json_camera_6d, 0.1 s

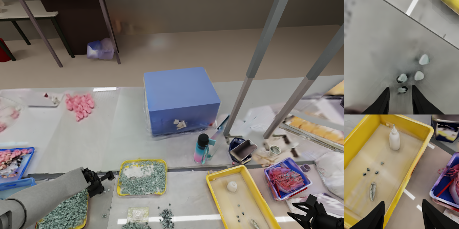R 497 393 697, -46 8 88, 73 -53 43, 45. L -400 418 938, 2 63 77, 55 64 -54, 27. Base. Camera 995, -2 -64 -76
{"right": {"position": [0.497, 0.393, 0.697], "rotation": [-0.500, -0.845, -0.188, 0.731, -0.528, 0.432], "gripper": 0.045}, "left": {"position": [-0.400, 0.418, 0.938], "rotation": [0.836, -0.433, 0.335, 0.548, 0.642, -0.536], "gripper": 0.027}, "base": [0.000, 0.000, 0.000]}

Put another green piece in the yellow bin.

{"right": {"position": [0.497, 0.393, 0.697], "rotation": [-0.499, -0.846, -0.188, 0.731, -0.527, 0.433], "gripper": 0.045}, "left": {"position": [-0.400, 0.419, 0.939], "rotation": [0.839, -0.432, 0.332, 0.544, 0.644, -0.537], "gripper": 0.006}, "base": [0.000, 0.000, 0.000]}
